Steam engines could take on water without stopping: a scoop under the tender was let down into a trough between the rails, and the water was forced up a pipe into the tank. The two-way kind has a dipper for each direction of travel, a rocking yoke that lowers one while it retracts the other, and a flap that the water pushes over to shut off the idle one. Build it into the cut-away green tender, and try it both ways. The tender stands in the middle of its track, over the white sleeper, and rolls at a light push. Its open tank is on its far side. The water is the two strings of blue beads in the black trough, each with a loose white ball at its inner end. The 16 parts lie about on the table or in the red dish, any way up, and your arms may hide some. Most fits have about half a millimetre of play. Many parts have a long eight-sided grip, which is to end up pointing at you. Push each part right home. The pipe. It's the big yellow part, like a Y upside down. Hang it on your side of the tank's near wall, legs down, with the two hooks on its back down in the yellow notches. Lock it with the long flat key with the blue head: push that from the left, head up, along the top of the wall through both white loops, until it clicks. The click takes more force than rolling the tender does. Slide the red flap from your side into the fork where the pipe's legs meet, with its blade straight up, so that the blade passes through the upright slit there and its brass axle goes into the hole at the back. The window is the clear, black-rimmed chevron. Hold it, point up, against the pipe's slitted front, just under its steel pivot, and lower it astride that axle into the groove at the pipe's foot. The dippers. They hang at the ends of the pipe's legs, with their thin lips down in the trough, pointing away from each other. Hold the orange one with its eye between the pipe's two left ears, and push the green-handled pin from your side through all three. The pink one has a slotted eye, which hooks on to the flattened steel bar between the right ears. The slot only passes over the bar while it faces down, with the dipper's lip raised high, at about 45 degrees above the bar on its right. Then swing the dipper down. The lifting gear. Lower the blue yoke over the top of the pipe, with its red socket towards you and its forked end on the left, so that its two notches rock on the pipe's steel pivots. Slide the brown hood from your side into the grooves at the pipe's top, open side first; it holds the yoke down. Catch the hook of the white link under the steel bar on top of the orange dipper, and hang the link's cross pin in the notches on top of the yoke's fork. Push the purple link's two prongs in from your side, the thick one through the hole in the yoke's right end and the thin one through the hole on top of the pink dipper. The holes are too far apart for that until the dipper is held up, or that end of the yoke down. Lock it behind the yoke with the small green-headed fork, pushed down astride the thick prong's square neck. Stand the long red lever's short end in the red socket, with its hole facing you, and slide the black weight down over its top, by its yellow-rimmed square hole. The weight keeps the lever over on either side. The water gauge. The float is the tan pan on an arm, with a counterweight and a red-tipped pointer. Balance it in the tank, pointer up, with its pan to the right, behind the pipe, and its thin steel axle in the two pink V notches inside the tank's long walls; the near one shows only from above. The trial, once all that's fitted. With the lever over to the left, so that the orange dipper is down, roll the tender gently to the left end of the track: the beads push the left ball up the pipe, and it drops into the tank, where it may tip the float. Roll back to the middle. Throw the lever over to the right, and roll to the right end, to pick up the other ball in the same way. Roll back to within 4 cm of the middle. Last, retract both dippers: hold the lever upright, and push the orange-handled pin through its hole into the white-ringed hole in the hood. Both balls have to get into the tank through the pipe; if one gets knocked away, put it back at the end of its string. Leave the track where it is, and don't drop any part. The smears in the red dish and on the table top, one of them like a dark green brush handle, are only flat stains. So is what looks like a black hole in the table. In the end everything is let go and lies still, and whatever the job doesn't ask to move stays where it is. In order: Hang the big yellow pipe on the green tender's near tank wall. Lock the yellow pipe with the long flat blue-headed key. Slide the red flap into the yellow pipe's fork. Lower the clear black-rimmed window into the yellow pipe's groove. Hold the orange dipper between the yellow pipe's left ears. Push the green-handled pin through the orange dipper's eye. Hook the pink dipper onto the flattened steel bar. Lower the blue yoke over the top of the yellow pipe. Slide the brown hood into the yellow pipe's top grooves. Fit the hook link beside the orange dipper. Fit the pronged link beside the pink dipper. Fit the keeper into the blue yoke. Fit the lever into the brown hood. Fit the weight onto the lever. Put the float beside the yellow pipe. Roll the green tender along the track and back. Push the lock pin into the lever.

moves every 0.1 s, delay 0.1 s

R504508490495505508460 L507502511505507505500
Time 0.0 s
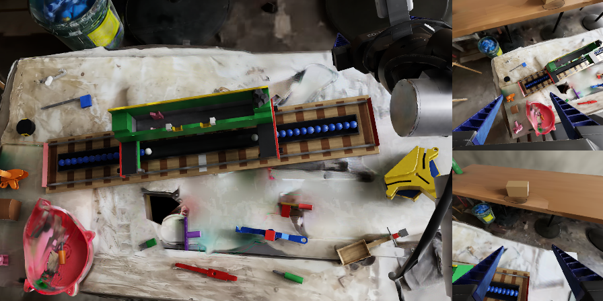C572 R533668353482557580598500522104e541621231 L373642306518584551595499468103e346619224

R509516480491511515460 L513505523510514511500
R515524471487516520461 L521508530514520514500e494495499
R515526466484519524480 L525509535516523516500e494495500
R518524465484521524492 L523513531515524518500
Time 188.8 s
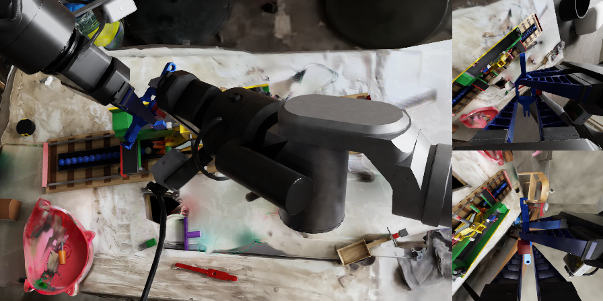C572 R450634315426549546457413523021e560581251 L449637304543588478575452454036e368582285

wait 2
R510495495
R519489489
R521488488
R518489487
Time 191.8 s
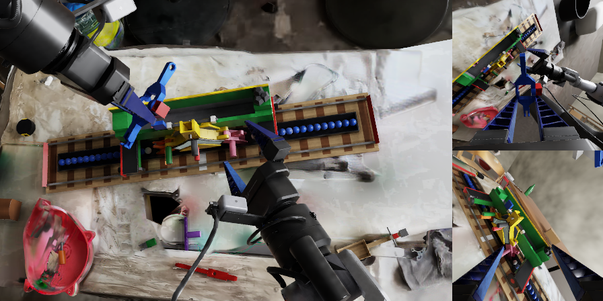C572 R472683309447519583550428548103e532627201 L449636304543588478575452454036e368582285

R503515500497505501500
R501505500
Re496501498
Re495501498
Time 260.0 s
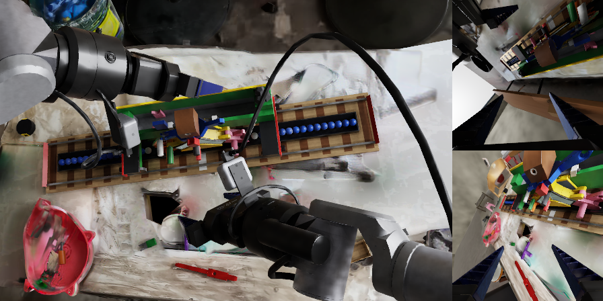C572 R455692282427559535568557546103e554607237 L463657328556581515425543550102e368599278

L508505509503501497500e506501502
L505500502
L504498499
L503499499
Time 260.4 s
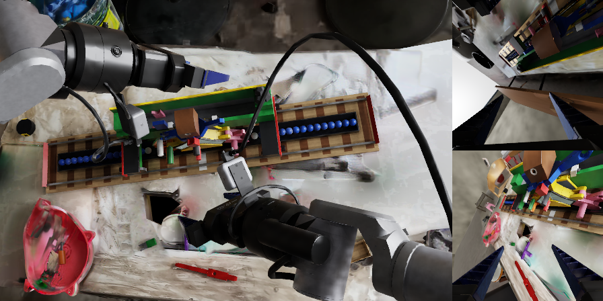C572 R455692282427559535568557546103e554607237 L466659332559579517427544552102e369600278

L503499499
L503498499
L503498499
L503499499
L503499499
L503499499
L503498499
L503498499
L503499499
R499500497505495493460 L503499499
R498499494511490485460 L503499499
R494495492514484480460 L503498499
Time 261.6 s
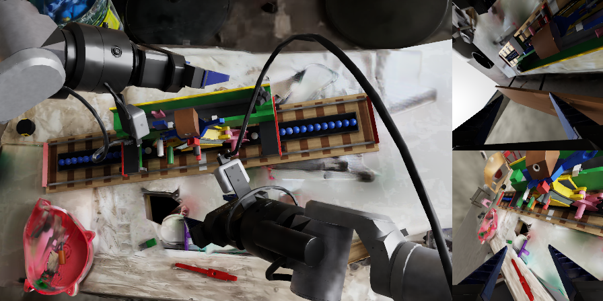C572 R456693282431563535570548552079e553607238 L466659332559578517427544552102e369600278

R494496490514480477465 L503498499
R493496490512476477477 L503499499
R493496488510474477491 L503499499
R495496489507472478500 L503499499
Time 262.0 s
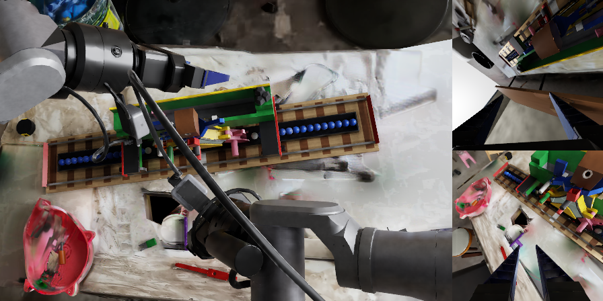C572 R454692278446580528560513579035e548606248 L466659332559578517427544552102e369600278

R495497489503470479500 L502498499
R496498493501470482500 L502498499
R497499494499470484500 L502499499
R498505496498474487500
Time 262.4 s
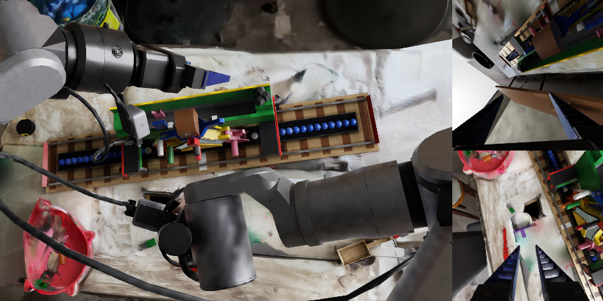C572 R452692272463593509521499598034e535600266 L466659332560578517427544552102e369600278

R497509497498478491500
R499516499499488494500
R498520501500496497500
R500514500
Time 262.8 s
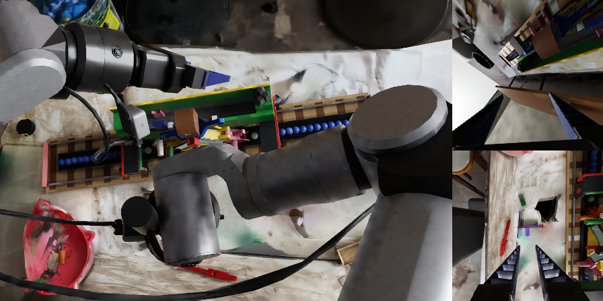C572 R450696271473596498495501600034e525597274 L466659332560578517427544552102e369600278

R501505499
hold
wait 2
R498510499
R495520499500501499500
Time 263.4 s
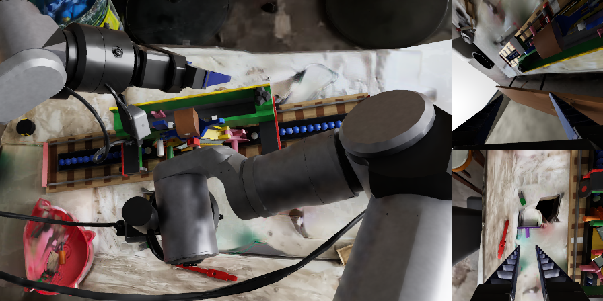C572 R450699271474596498494501600034e523599274 L466659331560578517427544552102e369600278

R495524498
R496523499500501498500
R498520500
R497516500
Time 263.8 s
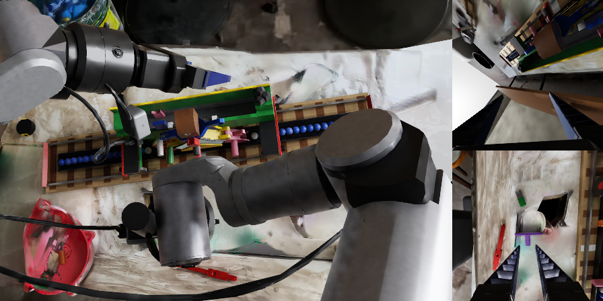C572 R447708271476597498495501600034e518605272 L466659331560578517427544552102e369600278

R499511500
R499507499
R500503500500500500466
R500501500500500500466
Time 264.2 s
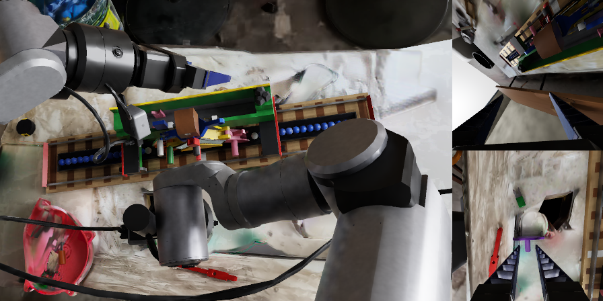C572 R447712271476597498496501600027e516607271 L466659331560578517427544552102e369600278

R501501500500500500481
R501501500500500500490
R501500500500500500490
R501500500500500500490
R501489500
R501478500
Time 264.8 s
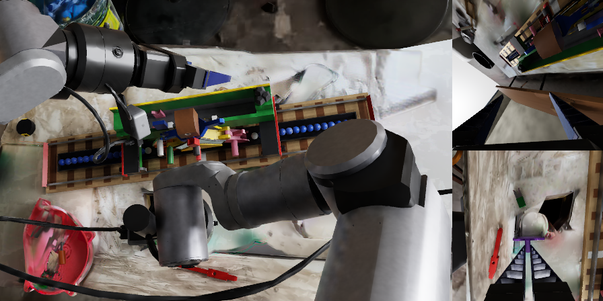C572 R447711270476597498496501600011e516607271 L466659331560578517427544552102e369600278

R499472502
R499472502
R499483502
R499494502
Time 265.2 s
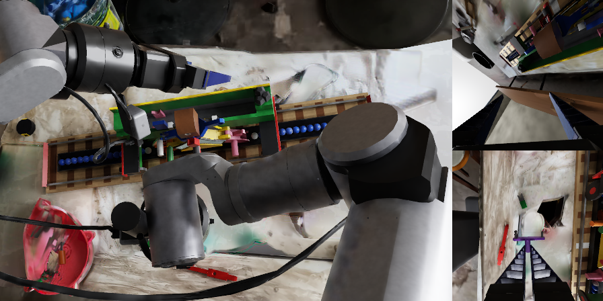C572 R447702270476597498495501600011e519603273 L466659331560578517427544552102e369600278

hold
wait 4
R510502490492505500490
R520504480484511499490
R522503476477517500490
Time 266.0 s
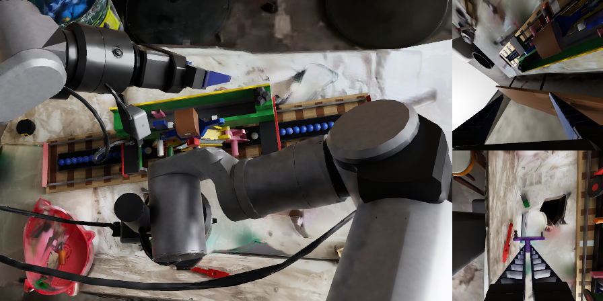C572 R449701267475597491501510600011e522602272 L466659331560578517427544552102e369600278

R516499473473521503490
R510494482475524505490
R505490488476526506490
R501486501478528508490
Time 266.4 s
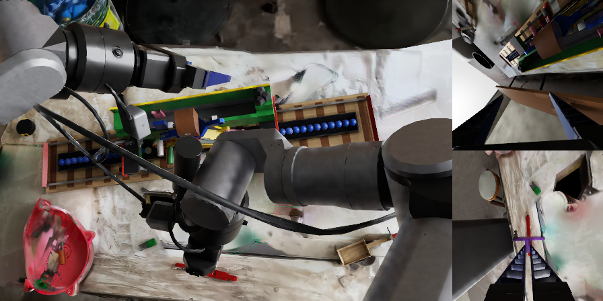C572 R455699256462585465528547584011e532603267 L466659331560578517427544552102e369600278

R500484510480529509490
R502484524484531509490
R504484533486533509490
R510485544489533509490
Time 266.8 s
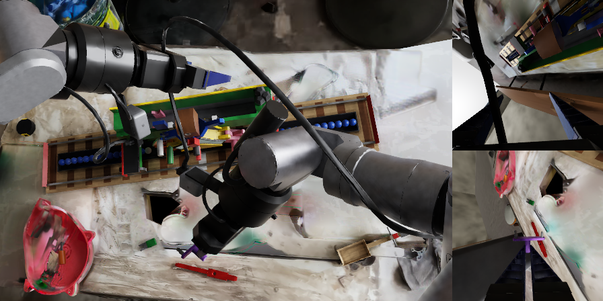C572 R455691262434567466548572549011e542605257 L466659331560578517427544552102e369600278

R514486550491532508490
R519489553493530506490
R521492551495528505490
R522495550497526504490
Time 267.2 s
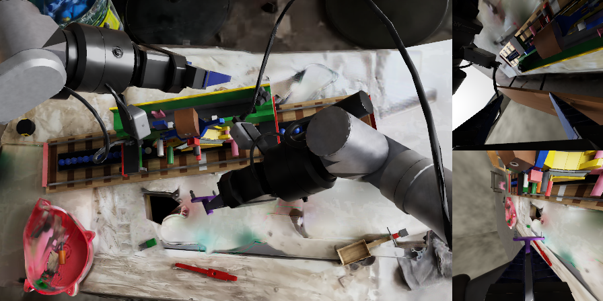C572 R461684283417555493554583516011e549606248 L466659331560578517427544552102e369600278

R523497547498523503490
R517502541499517502490
R512507535499512501490
R504508524499506501490
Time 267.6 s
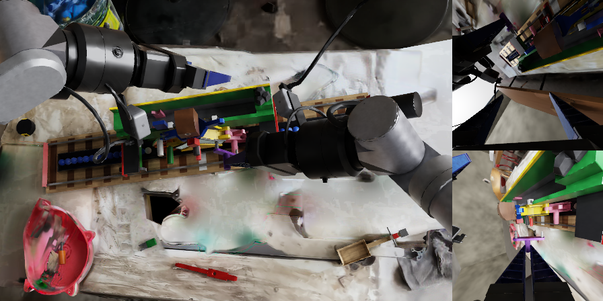C572 R469683301416552516552585498011e550607244 L466659331560578517427544552102e369600278

R501508517
R499505509
R500502503
hold
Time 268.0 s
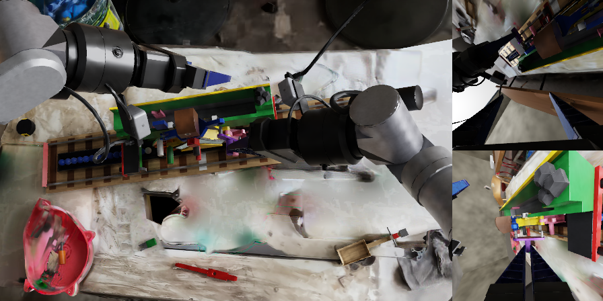C572 R470686307416551519551586496011e547610247 L466659331560578517427544552102e369600278

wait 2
R501501500
R501501500499501500490
R500501503
R499501506
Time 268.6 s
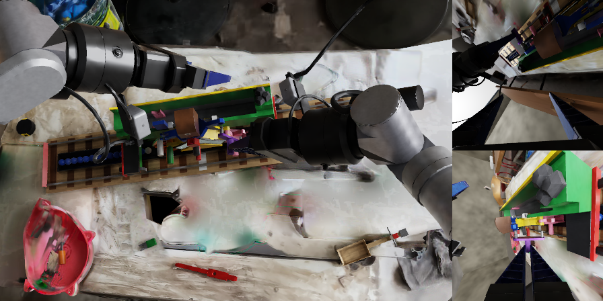C572 R470686307416551519551586495011e546610247 L466659331560578517427544552102e369600278

R499500504
R499500504
R499500506
R499500505
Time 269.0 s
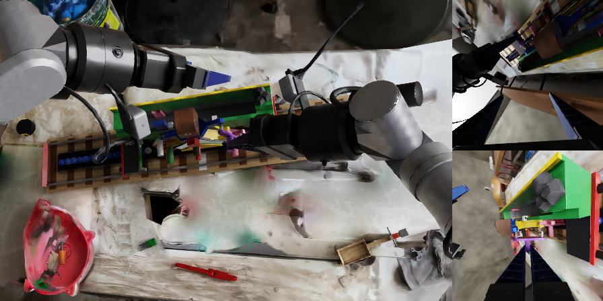C572 R470686309416551519551586495011e545610248 L466659331560578517427544552102e369600278

R500500502
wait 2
R498501500
R495501500
R496501499
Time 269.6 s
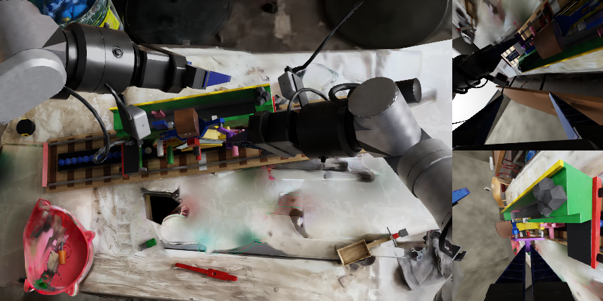C572 R470686310416551519551586495011e545610249 L466659331560578517427544552102e369600278

R497500498
R498500498
R498500498
R498501498
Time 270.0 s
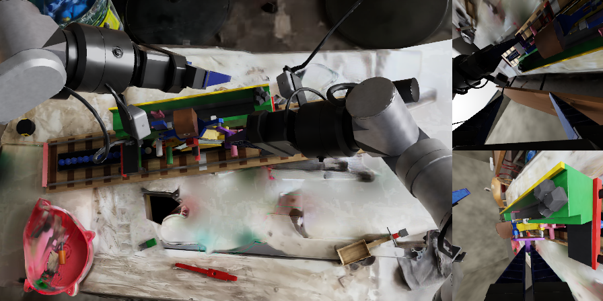C572 R469686310416551520551586495011e544610249 L466659331560578517427544552102e369600278

R499501498
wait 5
R500501499
R501501500
R501503500
R501506501
R502507502
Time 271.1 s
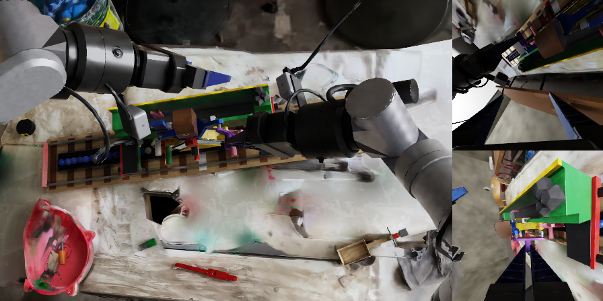C572 R469687310416552519552586495011e544611249 L466659331560578517427544552102e369600278

R502506502
R501506502
R501506502
R501506502
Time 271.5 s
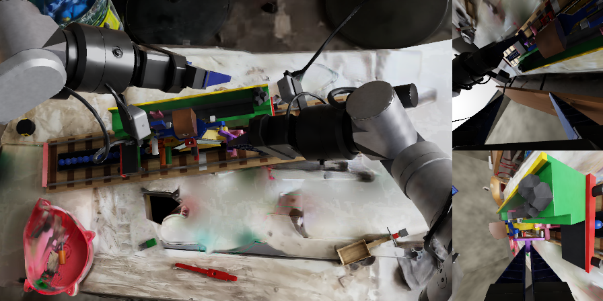C572 R469690310416552519552586495011e542612249 L466659331560578517427544552102e369600278

R501506502
R501506503
R500506503
R500503503
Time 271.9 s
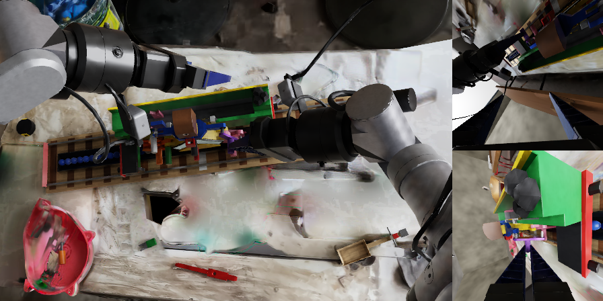C572 R469693310416551519551586495011e539614250 L466659331560578517427544552102e369600278

R500503503
R500505503
R500503502
R501500502
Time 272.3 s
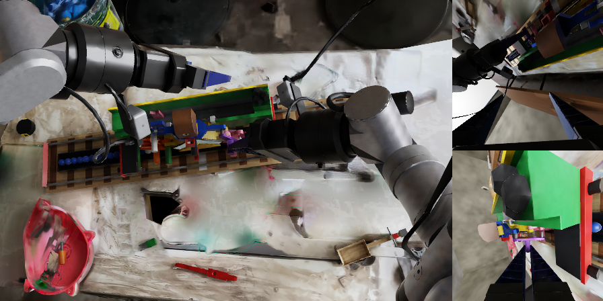C572 R469695310416551519551586495011e538615250 L466659331560578517427544552102e369600278

R502499502
R501499503
R501499502
R502499502
R501499502
R501500502
R502500502
R502500502
R501500502
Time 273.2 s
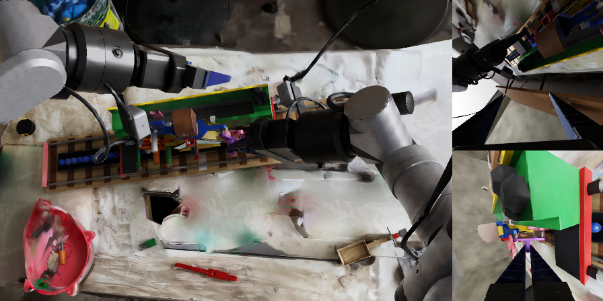C572 R469695310416551519551586495011e537615251 L466659331560578517427544552102e369600278

R501499502
R501499502
R501499502
R501500502
R502500502500499501490
R502500501499498501490
R502500505504496501490
R502501508510494501490
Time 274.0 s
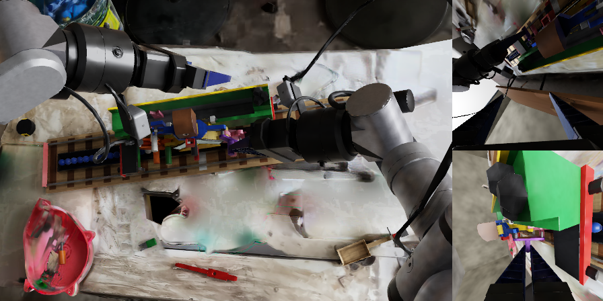C572 R469695309415550516551586497011e535615252 L466659331560578517427544552102e369600278

R501501507506497500490
R501499505
R501499503
R501499503
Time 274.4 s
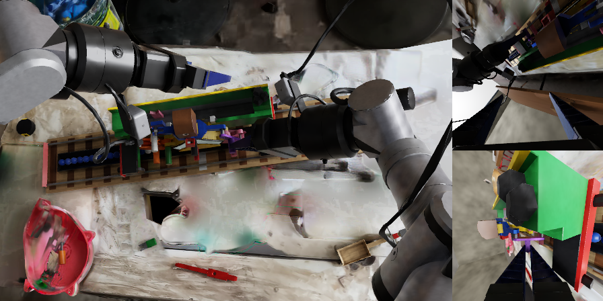C572 R469695310414549516550586505011e533616254 L466659331560578517427544552102e369600278

R501499503
R501499503
R500499503
R500499503
R501499503
R501499503
R500499503
R500499503
R500499503
R500499502
R500499502
hold
R499500501
hold
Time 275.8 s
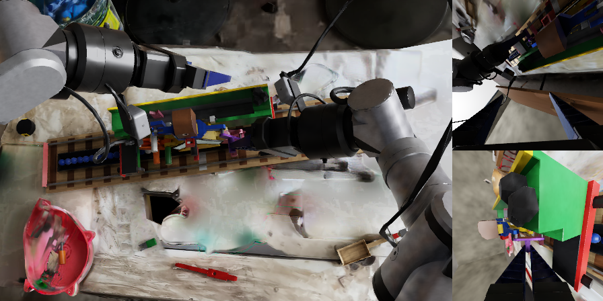C572 R469695311414549516551586505011e533616254 L466659331560578517427544552102e369600278

R501500501
hold
hold
R502500500
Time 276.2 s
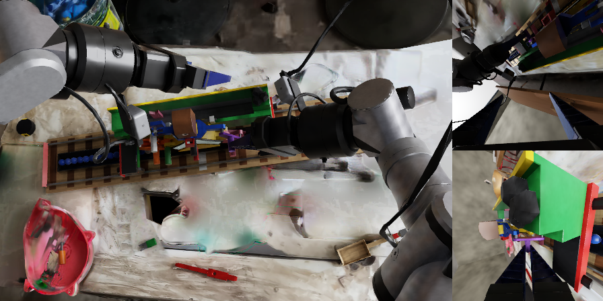C572 R469695311414549516550586505011e533616254 L466659331560578517427544552102e369600278

R502501500
R502501499
hold
hold
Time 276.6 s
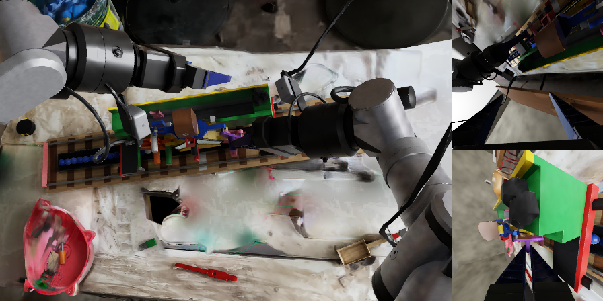C572 R470695311414549516550586505011e533616254 L466659331560578517427544552102e369600278

hold
R500500499
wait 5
R500501501
R499500503
